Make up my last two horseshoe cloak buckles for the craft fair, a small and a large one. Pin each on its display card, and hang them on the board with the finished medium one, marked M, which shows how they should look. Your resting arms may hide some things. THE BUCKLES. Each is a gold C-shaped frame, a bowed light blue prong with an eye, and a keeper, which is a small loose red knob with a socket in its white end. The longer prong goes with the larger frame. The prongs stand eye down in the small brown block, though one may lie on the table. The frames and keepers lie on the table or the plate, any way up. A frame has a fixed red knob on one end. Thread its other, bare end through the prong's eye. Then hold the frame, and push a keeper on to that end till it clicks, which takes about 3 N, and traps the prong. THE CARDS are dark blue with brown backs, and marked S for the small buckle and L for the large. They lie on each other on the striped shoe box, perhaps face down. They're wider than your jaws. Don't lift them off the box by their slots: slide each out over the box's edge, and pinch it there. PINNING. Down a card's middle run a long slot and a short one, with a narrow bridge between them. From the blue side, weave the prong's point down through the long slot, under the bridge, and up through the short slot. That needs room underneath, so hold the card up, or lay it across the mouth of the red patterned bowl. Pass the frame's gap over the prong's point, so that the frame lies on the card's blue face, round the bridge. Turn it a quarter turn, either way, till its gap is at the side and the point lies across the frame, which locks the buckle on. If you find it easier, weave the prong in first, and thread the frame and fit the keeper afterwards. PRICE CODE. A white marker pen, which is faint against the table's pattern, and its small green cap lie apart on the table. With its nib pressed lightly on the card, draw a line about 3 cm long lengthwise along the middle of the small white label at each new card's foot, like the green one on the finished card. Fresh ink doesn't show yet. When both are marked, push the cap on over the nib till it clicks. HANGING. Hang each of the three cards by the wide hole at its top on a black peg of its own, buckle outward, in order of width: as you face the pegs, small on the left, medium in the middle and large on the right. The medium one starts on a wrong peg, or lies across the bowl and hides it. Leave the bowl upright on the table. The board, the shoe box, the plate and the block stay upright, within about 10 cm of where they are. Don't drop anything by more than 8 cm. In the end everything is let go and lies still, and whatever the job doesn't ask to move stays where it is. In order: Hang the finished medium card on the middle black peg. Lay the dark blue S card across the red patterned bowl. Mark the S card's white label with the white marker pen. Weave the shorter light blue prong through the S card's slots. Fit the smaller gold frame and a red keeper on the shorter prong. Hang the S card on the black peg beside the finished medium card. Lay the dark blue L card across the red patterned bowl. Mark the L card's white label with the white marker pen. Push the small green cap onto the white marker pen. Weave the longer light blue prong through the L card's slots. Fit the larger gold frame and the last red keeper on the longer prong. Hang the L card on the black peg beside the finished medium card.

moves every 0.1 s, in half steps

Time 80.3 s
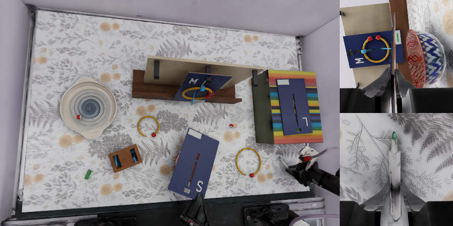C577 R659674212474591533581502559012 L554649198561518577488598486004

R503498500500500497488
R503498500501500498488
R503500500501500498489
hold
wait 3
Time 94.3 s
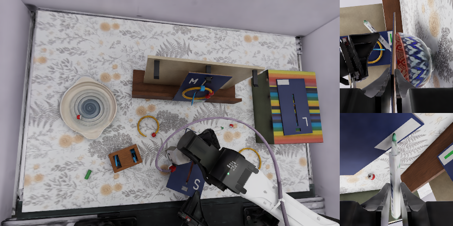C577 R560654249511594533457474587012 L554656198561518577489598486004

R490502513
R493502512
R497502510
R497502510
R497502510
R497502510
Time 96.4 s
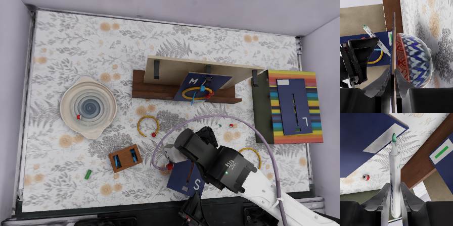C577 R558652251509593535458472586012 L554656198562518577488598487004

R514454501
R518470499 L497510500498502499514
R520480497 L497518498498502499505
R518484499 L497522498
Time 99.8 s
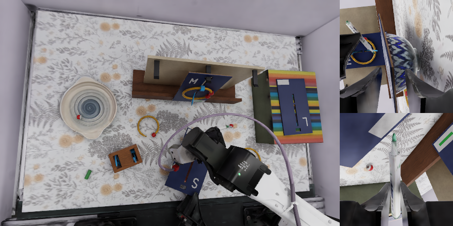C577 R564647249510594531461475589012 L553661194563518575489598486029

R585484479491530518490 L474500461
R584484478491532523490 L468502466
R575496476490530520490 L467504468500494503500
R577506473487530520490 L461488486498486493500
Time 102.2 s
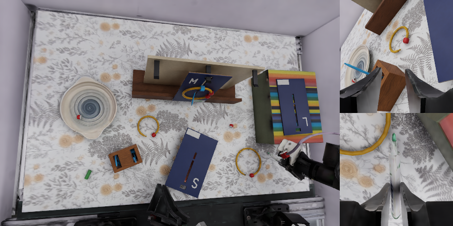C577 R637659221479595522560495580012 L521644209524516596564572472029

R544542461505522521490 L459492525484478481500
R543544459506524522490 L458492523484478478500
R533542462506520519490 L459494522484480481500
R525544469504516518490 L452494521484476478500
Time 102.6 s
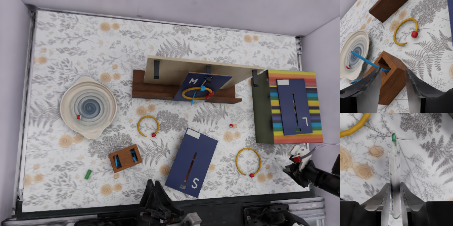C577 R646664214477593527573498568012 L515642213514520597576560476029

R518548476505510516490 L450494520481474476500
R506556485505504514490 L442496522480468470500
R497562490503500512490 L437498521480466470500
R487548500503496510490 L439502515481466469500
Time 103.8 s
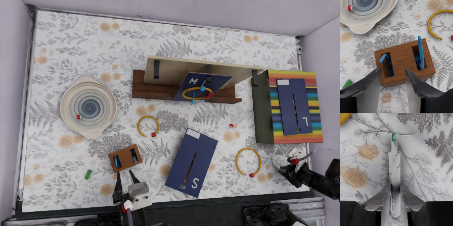C577 R648674212473591531576500566012 L492643221479539590598514517029

R491504496 L480508503487478478500
R494502495 L487504500489484484500
R494502495 L492506501490488487500
R494502495 L489508502490486487500
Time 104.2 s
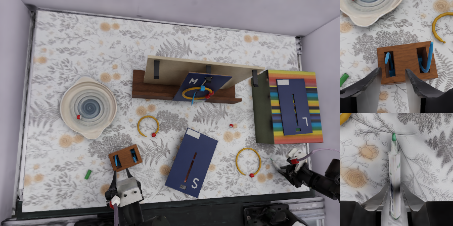C577 R648674212473591531575500566012 L489644222475544586597505525029

R494502495 L484508505489482484500
R495502496 L485506506490482483500
R498500496 L490504503492488487500
L499500502493494492500
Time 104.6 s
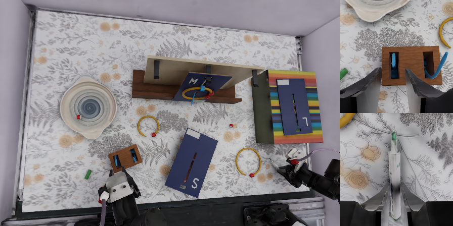C577 R647674212472591531575500566012 L487646223471548583594499534029

L503498500494498495500
L503496500494498498500
L500496500
L498494499
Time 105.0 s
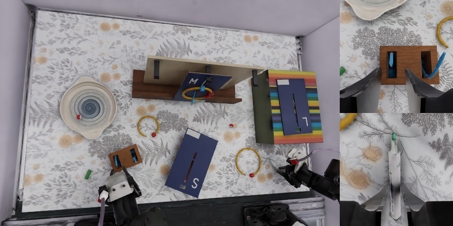C577 R647674211472591531575501566012 L487646223471549582594498534029

L498496499
hold
L497502498
L497502498
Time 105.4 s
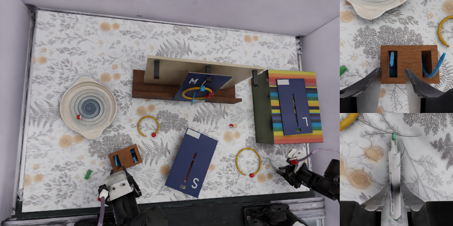C577 R647674211471591531575502566012 L487645223471550581594499535029

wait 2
R503500502
R503500502
R503500502
R506500502
R504500501
R504500501
R503500502
R503500502
R503500502
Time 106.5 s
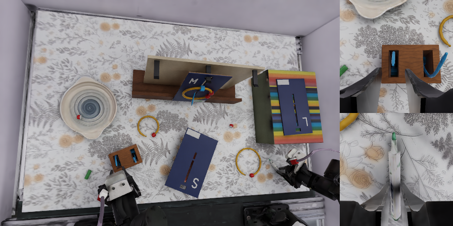C577 R647674211471591530575502566012 L487645222470551581594499535029

R503500502
R503498502
hold
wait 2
R500498503502500501517
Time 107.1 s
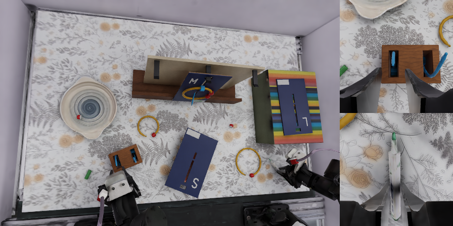C577 R647674211472591530576501566012 L487645222470551581594499535029

R500498503502500501517
R507480498502500501516 L496510509499502502500
R509466492 L494520515497504500500
R514454488 L493528520
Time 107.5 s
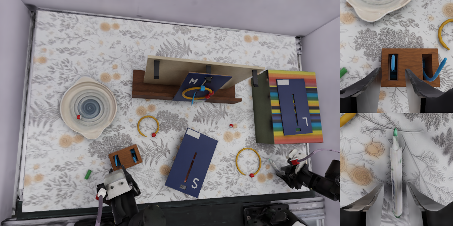C577 R648673210472591530576503565027 L486645224470550581593498536029

R514448491 L495538516494506501500
R506460495 L499540514494508501500
R498476496502494501500 L500538513494508501500
R495486496500494503500 L499538512494506501500
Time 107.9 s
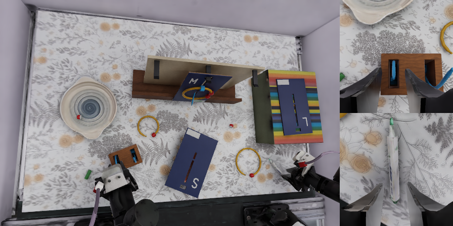C577 R649669209473591530577502564027 L485648226471550581594497535029

R497486500 L500538510495506504500
R500486503 L500538510495506504500
R501486506 L500538507495504504500
R501488506 L498534506494504501500
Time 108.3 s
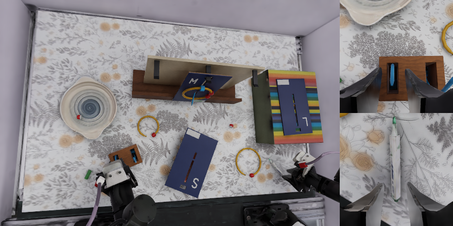C577 R649668209472591529576502565027 L485651228472551581594498534029

R499492504 L498528503
R498496503 L499524502
R498496503 L500522497
R498498503 L501522496495504504500
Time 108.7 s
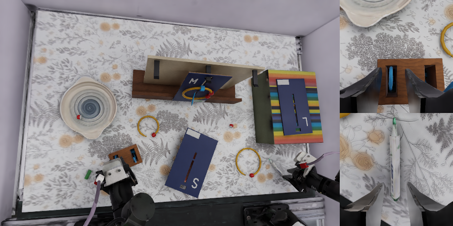C577 R649667209471591530575502566027 L485651229473551582594497533029

L499524494495502504500
L498524493495502504500
L499522494495502504500
L500512497
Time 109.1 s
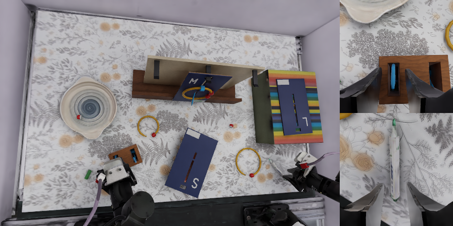C577 R649667209471591530575502566027 L484654228472552581594499533029

hold
hold
hold
L500500500500500500476
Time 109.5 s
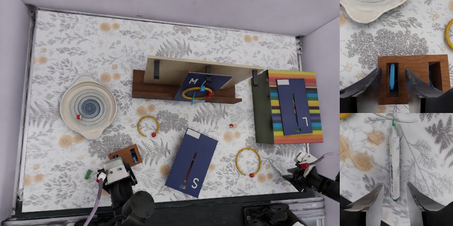C577 R649667209471591530575502566027 L485654229473552581595499532025

L500500500500500500476
L500500500500500500484
hold
hold
hold
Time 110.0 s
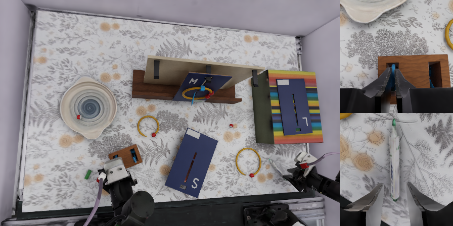C577 R649667209471591530575502566027 L485654228473552581595500532004

L500500500500500500496
hold
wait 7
R475488507498500496500 L500478500
R449474515498500493500 L500458500
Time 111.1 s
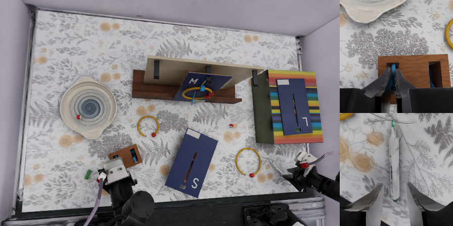C577 R648666210471591531575501566027 L485654228473552581595500532004

R429462522496500489500 L500436500
R448470514496504489500 L500438500
R452472507493512490500 L500438497
R451470509492516487500 L499436494
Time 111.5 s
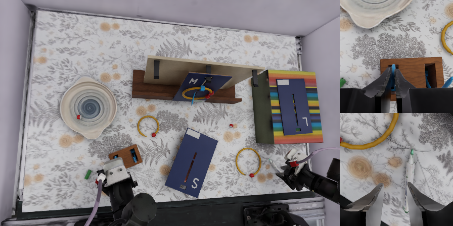C577 R636662213473592529572499570027 L485647229472552580595501532004

R438460514495514484500 L499426494
R455464514498514486500 L499438494
R460464513501520486505 L501452486495500494496
R456466512501522486505 L504460478488502489496
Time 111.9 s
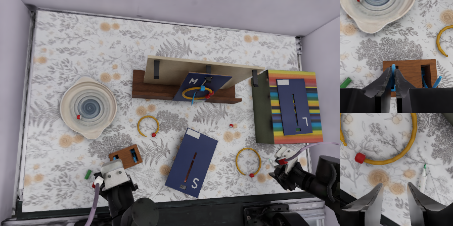C577 R626658214477593527572498569030 L485640228473553580595501532004

R438460514503516482500 L509458472484502485496
R454464515505514486500 L508466476487502488496
R458466516508520486500 L510482470481502486496
R455468514509522484500 L513494465475502484496
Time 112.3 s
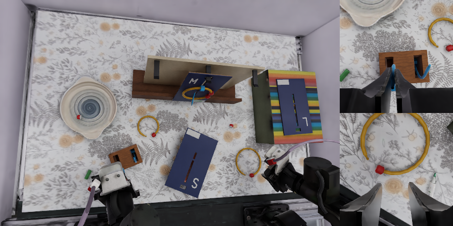C577 R615654215481594528572494569032 L487635225479560577596497529004

R436464512512518484500 L519494461471502481496
R451468516512516487500 L516492472478502483496
R455468517516520489505 L520500473476502482496
R452468514517522488505 L523504472473500483496
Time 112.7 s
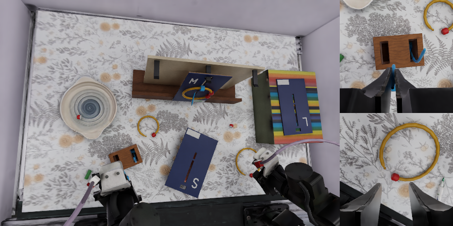C577 R605651214485594531573489567034 L490636222485570570596493527004

R433462513521518488500 L532502474470502480496
R446468512519514491500 L525496479478500483496
R450468513522518491500 L529498481479500482496
R449468512523520492500 L533498482477500481496
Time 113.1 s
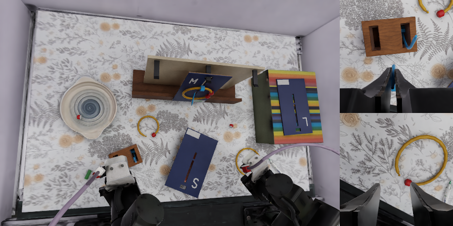C577 R594648213489593535574484566036 L494638220491579561596490527004

R430462510529518491500 L539498484474500478496
R443468513526514495500 L531496488479500482496
R449468512528516496500 L533500489476498482496
R447468511530518497500 L538498489475498479496
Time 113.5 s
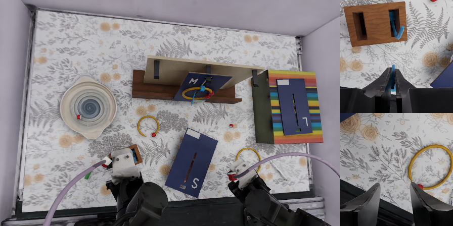C577 R583645211491590542575478563036 L500640219497586551595487527004

R428462509532516497500 L548496493474500478496
R441468509528512499500 L536492495481498481496
R446468510530514500500 L539494494479498482496
R445468507533516499500 L542494497478498479496
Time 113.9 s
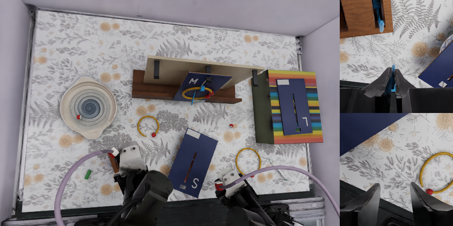C577 R574644210492587548575474560036 L505642219504591542594483528004

R426462502537514500500 L552494501473498475496
R439468505532510501500 L541494498479498482496
R444470506533512502500 L544492501478498479496
R444468506536514502500 L549490501479498477496
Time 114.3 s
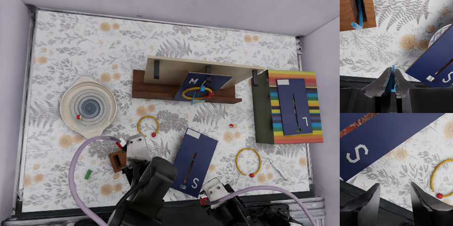C577 R562641206492582557577469556036 L512644219511594531593479530004

R424464501539514504500 L559492504473498475496
R440470500535510503500 L546492502480498480496
R474476511529510501500 L558492508475498474496
R503476522523510499500 L572492511470498470496
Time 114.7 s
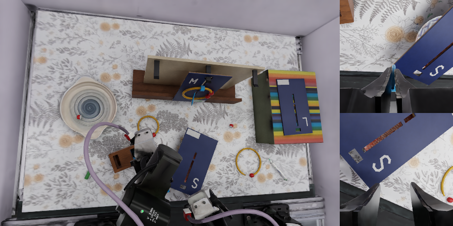C577 R552641203492577563578465552036 L519646220519596519591475533004

R507474525520508500500 L592492521463498463496
R505476524518506499500 L599494521460500460496
R503476522517506500500 L574488510469498467496
R503478520516504499500 L570480510474498468496
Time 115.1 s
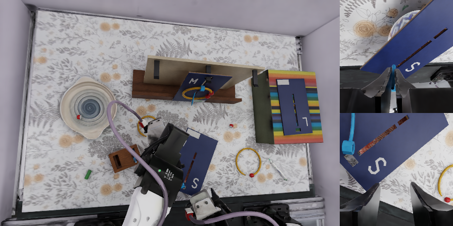C577 R553639205493575566579463549036 L530649223532595502588470538004

R502482517513504500500 L564476508475498469496
R502488511508502499500 L564476510474500471496
R502494507 L551480505478500476496
R500500503 L544480501478500479496
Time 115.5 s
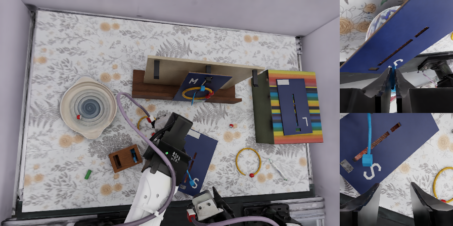C577 R553637206494571570580461546036 L537650225540591492585466541004

L538476499483500480496
R498504499 L539474501481500481496
R498504499 L536478499483500482496
R498504499 L534478498484500485496
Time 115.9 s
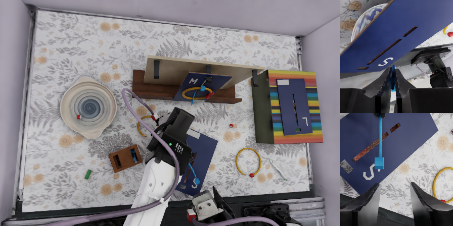C577 R553637207494571570580461546036 L542650226546588487583464543004

R498504499 L531478495484500485496
R498504499 L530478497484500485496
R498504499 L525478496485500486496
R500502497 L520478493487500488496
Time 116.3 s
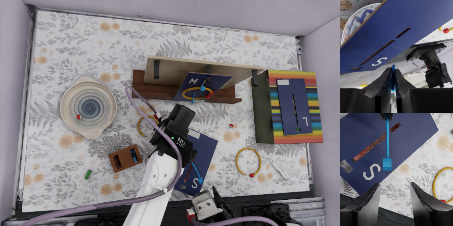C577 R553637207494571570579461546036 L544650227549586483581463544004

L516476492490500490496
L513474492492498491496
L512476494493498492496
L511476496492498494496
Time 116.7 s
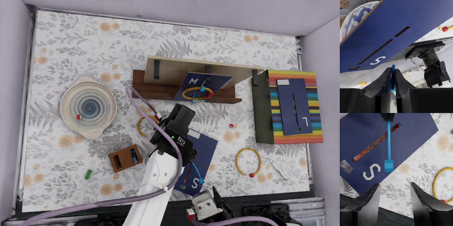C577 R553637207494571570579461546036 L545650227550585482581462545004

L511476496493500492496
L509478494494500495496
L504488491494500498496
L500496490494500501496
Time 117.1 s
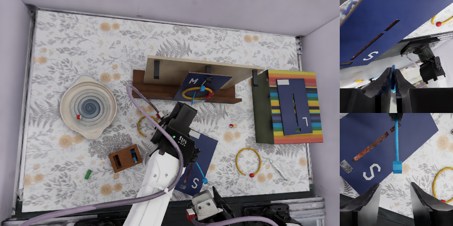C577 R553637207494571570579461546036 L546647227553583482579460546004

L498500493
L498502496
hold
hold
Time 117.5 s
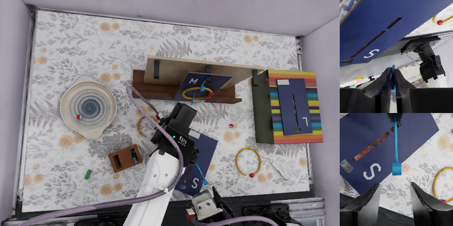C577 R553637206494572570579461547036 L546647227552583481579461547004

hold
R501506508
R501512516
R502512514
R504516518
R507520518498500499500
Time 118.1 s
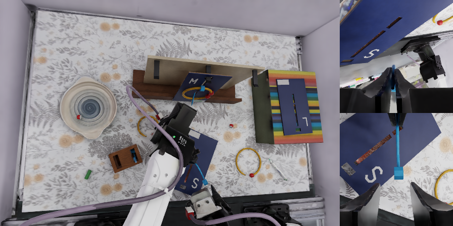C577 R552638208493572570580462547036 L546647227552583481579461547004

R507520518
R507520518
R507518518
R506518519
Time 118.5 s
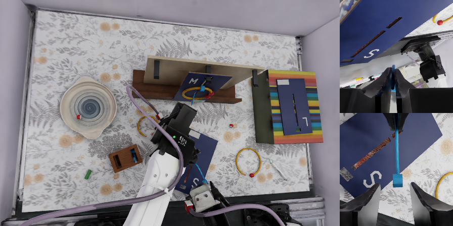C577 R552640210493572569580462547036 L546647227552583480579461546004

R506514515
R506510509
R504506505
R506506505
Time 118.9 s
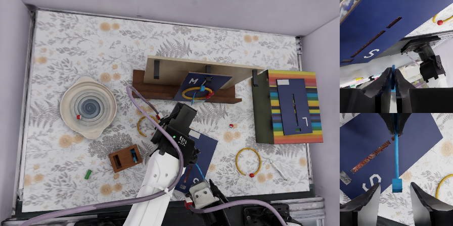C577 R552641211493572569580463547036 L546647227552583480579461546004

R508508503
R508508503
R508506503
R505500504
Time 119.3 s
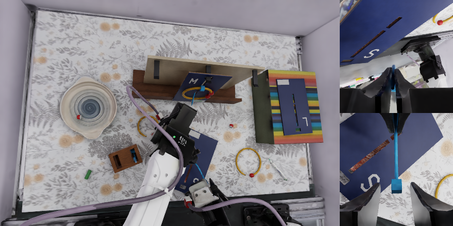C577 R553642211494572569579462547036 L546647227552583480579461546004

hold
hold
hold
R501498498499500502464
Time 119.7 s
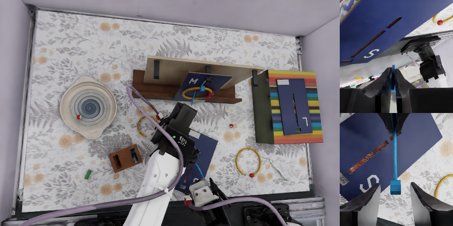C577 R553642211494572569579462547030 L546647227552583480579461546004

R501498498499500502464
R501496498499500502477
R500496500499500502489
R500496500499500502489
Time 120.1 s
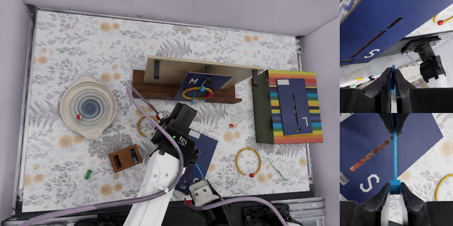C577 R553643211493573569579462548012 L546647226552583480579461547004

R500496500500500503489
hold
hold
hold
